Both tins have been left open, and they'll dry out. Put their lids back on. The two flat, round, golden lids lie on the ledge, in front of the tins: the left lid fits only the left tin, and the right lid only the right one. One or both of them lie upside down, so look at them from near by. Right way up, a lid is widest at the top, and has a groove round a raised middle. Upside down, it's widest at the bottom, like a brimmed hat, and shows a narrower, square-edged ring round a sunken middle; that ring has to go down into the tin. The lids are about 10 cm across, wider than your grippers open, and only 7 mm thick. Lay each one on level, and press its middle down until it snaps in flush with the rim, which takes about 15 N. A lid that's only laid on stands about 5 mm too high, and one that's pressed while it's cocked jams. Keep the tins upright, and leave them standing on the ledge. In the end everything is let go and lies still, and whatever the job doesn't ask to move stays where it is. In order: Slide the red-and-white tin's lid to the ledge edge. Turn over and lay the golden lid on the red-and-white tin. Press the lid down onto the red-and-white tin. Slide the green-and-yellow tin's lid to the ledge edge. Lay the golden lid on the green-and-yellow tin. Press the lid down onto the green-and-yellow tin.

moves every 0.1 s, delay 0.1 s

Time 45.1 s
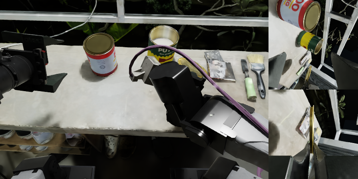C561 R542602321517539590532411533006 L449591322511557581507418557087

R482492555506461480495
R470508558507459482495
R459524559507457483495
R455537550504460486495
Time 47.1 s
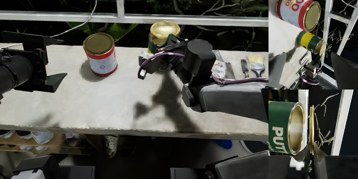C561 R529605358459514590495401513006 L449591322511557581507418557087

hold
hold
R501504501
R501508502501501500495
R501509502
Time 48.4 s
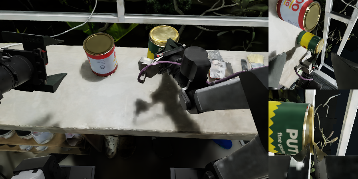C561 R529611359459513590494401512006 L449591322511557581507418557087

hold
R501498499
R501496497
R501496498
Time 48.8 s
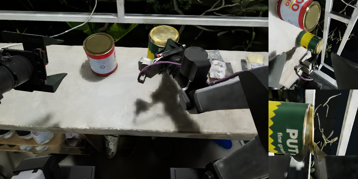C561 R529611359459513590494401512006 L449591322511557581507418557087

R500495498
R500495498
R500495498
R500495498
R500495498
R500495498
R500495499
R500496499
R499497500
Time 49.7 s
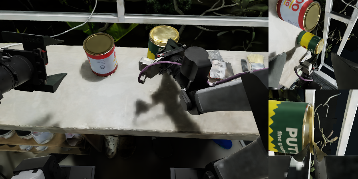C561 R529611358460514590494401512006 L449591322511557581507418557087

R499498500
R500498500
R500498500
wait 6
R501499501501500500514
hold
R500499501500500500506
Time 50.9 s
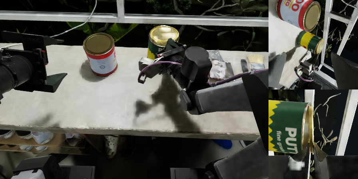C561 R529610358460513591494401512013 L449591322511557581507418557087

R499499500500499500495
R500499499
R500498499
R502499494
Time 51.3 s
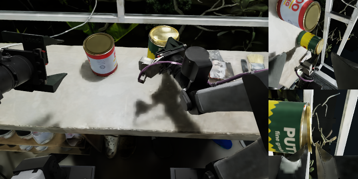C561 R529610358459512591494401511014 L449591322511557581507418557087

R504500489
R507501484
R509501481
R510497480497500499500
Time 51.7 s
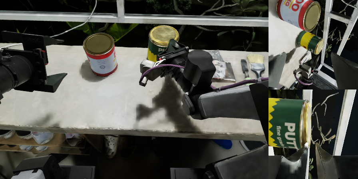C561 R531609354460512591495401511014 L449591322511557581507418557087

R510492479495500498500
R505474489491499497500
R500461500487499495500
R493450519488499494493
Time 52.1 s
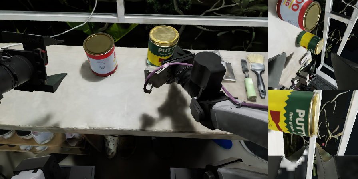C561 R534610347462529588490404527014 L449591322511557581507418557087

R487443533492498494493
R484465542492499494500
R481488547490499494500
R481510542490499494496
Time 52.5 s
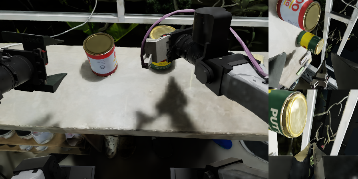C561 R531597355464544582485410541004 L449591322511557581507418557087

R483517535493498495500
R488519523497498496500
R490520515499498497500
R492515510
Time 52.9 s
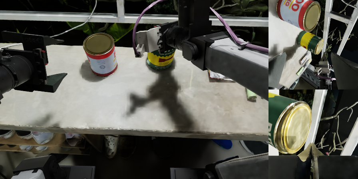C561 R528603364466552578482415549000 L449591322511557581507418557087

R493516506
R494517503498498498500
R495517501497498498500
R495516500496498498500
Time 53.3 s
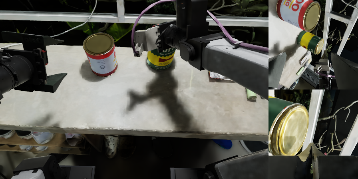C561 R527603366465550580482413546000 L449591322511557581507418557087

R495515501497498498500
R495515501497498498500
R495515501497498498500
R495512500497498498500
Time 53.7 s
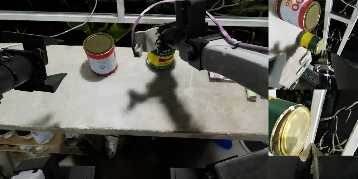C561 R527604367466551579482414547000 L449591322511557581507418557087

R497506500
R498502500
hold
hold
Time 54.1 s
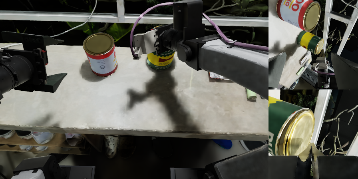C561 R526607367465552578480415548000 L449591322511557581507418557087

hold
hold
hold
R500498501
